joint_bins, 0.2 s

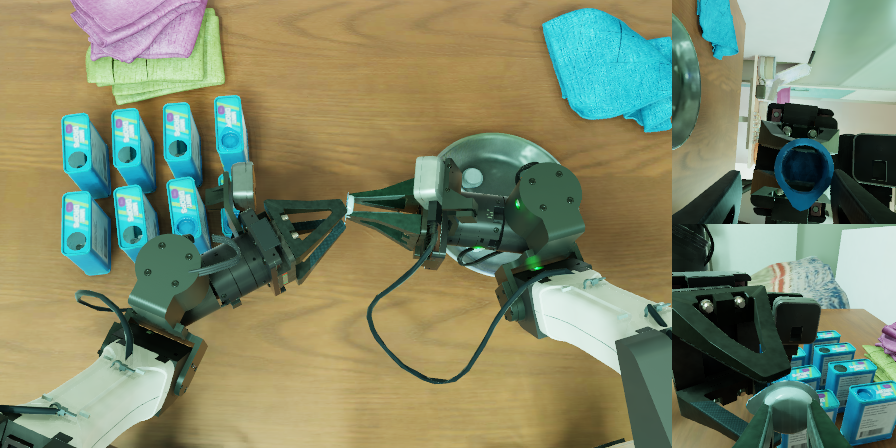R joints 17 94 32 62 -67 -3, 288 -4 221, 12 99 -1, 99 -12 6, 16. L joints -23 78 17 60 38 -91, 278 24 214, 49 -87 -3, 4 -1 100, 43. Camera 28 38 915, 33 -2 -94, 0 -100 2

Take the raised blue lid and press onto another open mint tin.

128 128 128 127 128 129 23 128 128 128 127 128 128 122
